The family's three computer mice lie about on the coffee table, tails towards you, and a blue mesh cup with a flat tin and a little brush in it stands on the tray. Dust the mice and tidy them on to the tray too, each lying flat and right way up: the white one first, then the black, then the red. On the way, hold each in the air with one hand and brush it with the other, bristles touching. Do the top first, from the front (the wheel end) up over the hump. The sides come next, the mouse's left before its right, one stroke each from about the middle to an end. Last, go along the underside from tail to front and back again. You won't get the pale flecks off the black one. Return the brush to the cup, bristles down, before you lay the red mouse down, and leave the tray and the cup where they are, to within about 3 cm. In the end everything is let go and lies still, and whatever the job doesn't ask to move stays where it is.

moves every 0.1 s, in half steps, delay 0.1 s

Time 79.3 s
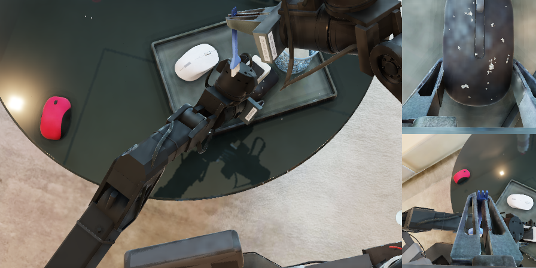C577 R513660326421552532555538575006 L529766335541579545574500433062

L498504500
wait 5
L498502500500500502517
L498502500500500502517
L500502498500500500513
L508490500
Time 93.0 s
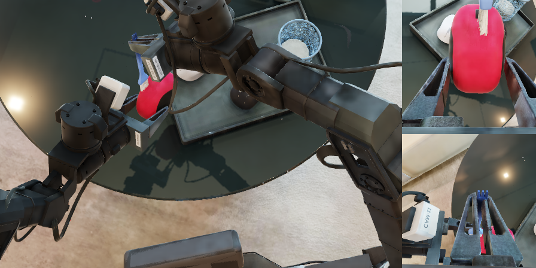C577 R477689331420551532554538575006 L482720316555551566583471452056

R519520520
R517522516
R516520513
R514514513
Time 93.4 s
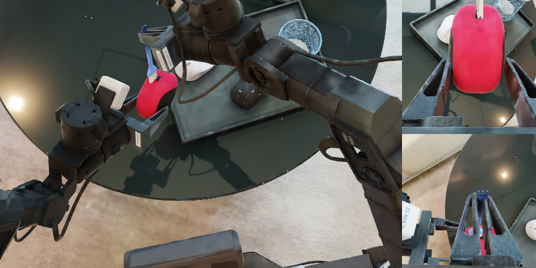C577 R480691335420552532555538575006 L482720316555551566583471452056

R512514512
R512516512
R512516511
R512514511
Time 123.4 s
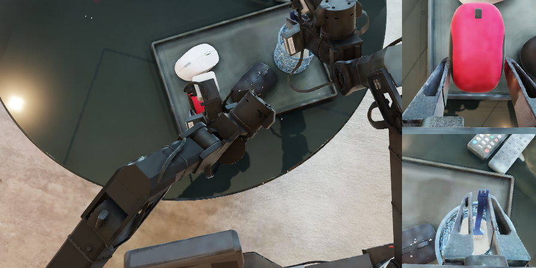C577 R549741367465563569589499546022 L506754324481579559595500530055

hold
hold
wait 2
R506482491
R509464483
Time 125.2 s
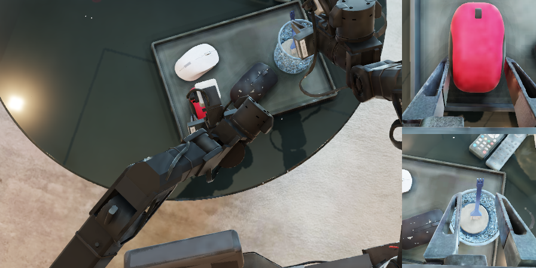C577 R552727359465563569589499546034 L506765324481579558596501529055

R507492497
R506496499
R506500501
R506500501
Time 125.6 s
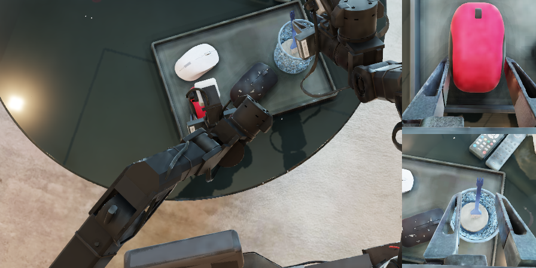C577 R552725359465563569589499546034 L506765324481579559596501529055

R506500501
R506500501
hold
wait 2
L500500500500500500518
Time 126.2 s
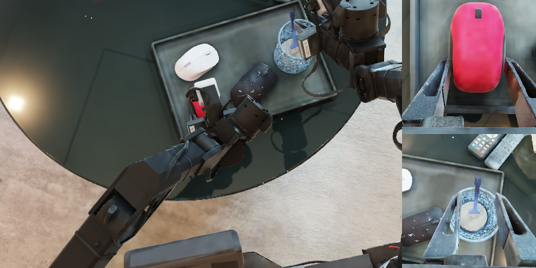C577 R553725359465564569589499546034 L506765324481579559596501529055

L500500500500500500518
L500500500500500500515
hold
hold
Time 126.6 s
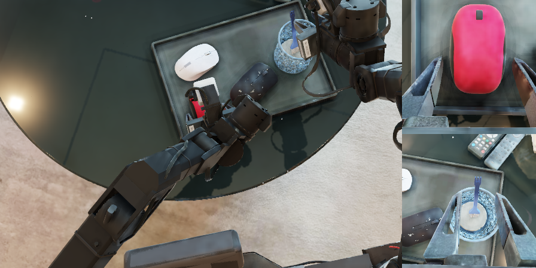C577 R553725359465564569589499546034 L506765324481579558596501530072

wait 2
L502478498
L500456500
L503424493
L512398488
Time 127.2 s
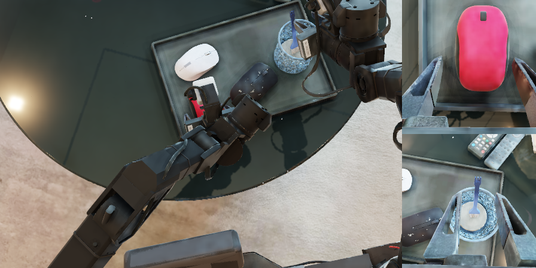C577 R553725359465564569589499546034 L505762324480580557596503529072

L520392471
L522400460
L518424461
L514442470
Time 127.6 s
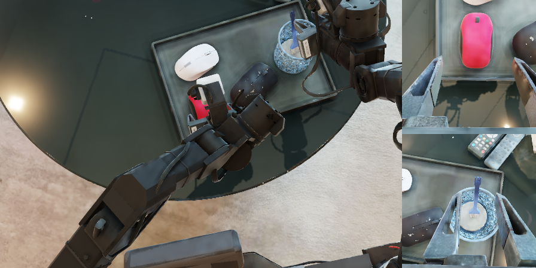C577 R553725359465564569589499546034 L507745319481580558596502530072

L505468485
L503486496
L500496500
L500496502
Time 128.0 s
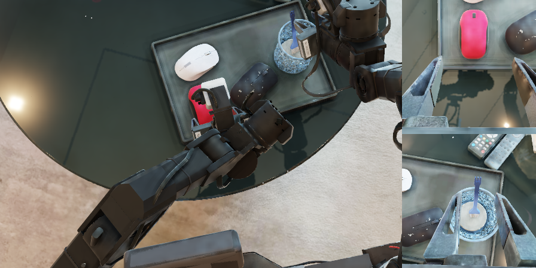C577 R553725359465564569589499546034 L509738315482579558596501528072

hold
hold
hold
hold
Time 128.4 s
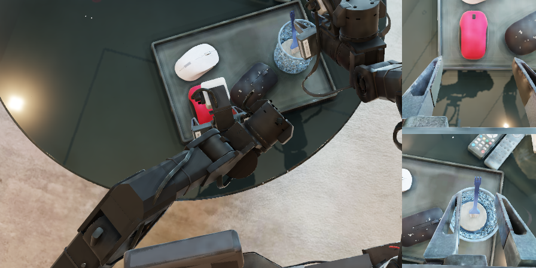C577 R553725359465564569589499546034 L509738315482579558596501529072

hold
hold
hold
hold
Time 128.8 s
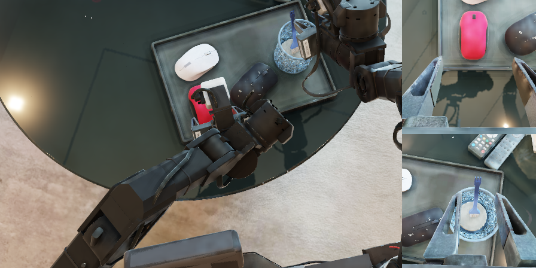C577 R553725359465564569589499546034 L509738315482579558596501529072

hold
hold
hold
hold
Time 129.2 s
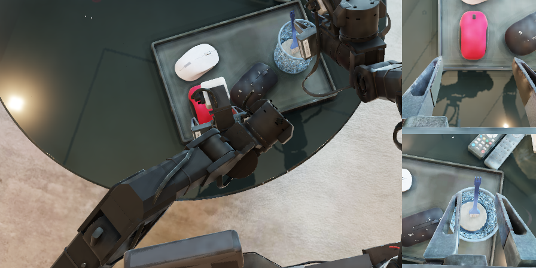C577 R553725359465564569589499546034 L509738315482579558596501529072

done
